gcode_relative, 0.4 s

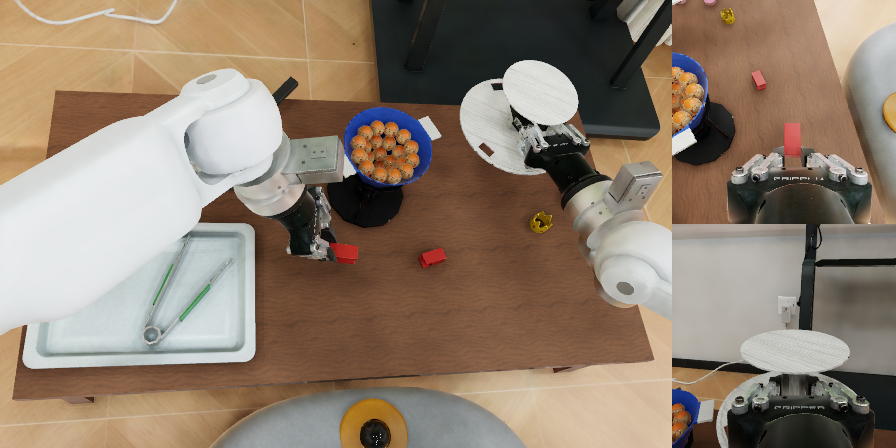R 620 -243 443, 96 13 -26, 14 -99 1, 26. L 426 49 364, -9 -49 -87, -99 17 1, 20. Camera 158 198 1068, 39 -20 -90, -10 -98 18

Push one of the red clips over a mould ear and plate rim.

T1 G91 G1 X-8.1 Y50.0 Z1.5 A-0.1 B-0.1 C2.4 S12.1
T2 G91 G1 X19.5 Y34.6 Z21.5 A0.2 B-0.3 C9.6 S7.1
